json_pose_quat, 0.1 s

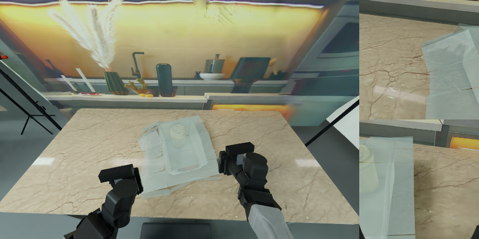R 365 -231 142, 89 19 -42, 20 -98 -1, 44. L 279 156 149, 89 21 -41, 23 -97 0, 44. Camera 79 -45 700, 70 2 -72, 1 -100 -1
{"right": {"position": [0.365, -0.231, 0.142], "rotation": [0.060, -0.840, -0.081, -0.533], "gripper": 0.044}, "left": {"position": [0.279, 0.156, 0.149], "rotation": [0.062, -0.834, -0.095, -0.540], "gripper": 0.044}}

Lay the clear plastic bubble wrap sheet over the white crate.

{"right": {"position": [0.352, -0.262, 0.199], "rotation": [0.056, -0.840, -0.087, -0.532]}, "left": {"position": [0.253, 0.186, 0.200], "rotation": [0.063, -0.840, -0.088, -0.532]}}
